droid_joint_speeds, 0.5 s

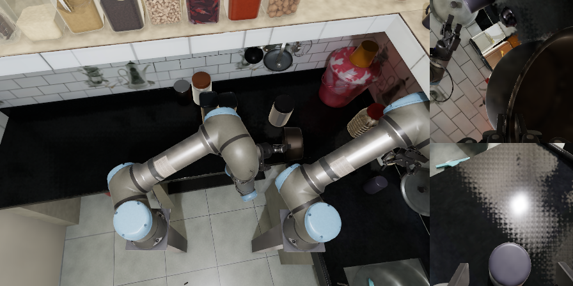R joints 24 -39 80 -100 -111 150, 274 -824 172, -54 31 -79, 49 87 0, 88. L joints 24 -19 101 -250 -96 -235, 399 -318 221, 29 -93 -23, 47 35 -81, 13. Camera -126 43 1276, 46 0 -89, 1 -100 0

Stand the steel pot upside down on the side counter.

[0.00, 0.00, 0.00, 0.00, 0.00, 0.00, 0.00, -0.25, 0.52, -0.92, -0.26, -0.09, -0.94, 1.00]
